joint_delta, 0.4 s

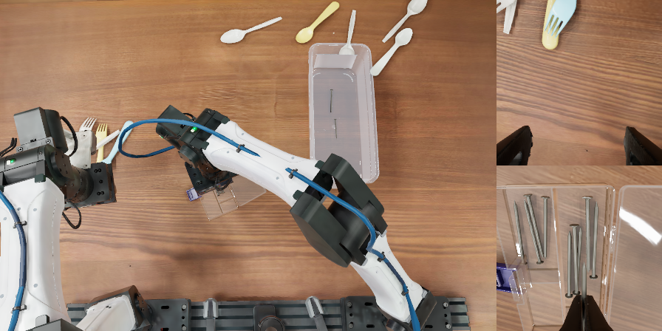R joints 53 132 106 -64 0 29, 273 95 47, -1 -1 -100, 38 -93 0, 2. L joints 16 75 57 -63 1 8, 228 315 146, 15 3 -99, 16 -99 0, 60. Camera 33 31 901, 30 0 -95, -2 -100 -1

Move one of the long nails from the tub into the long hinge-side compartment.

R499507480530500499498 L500500500500500500501
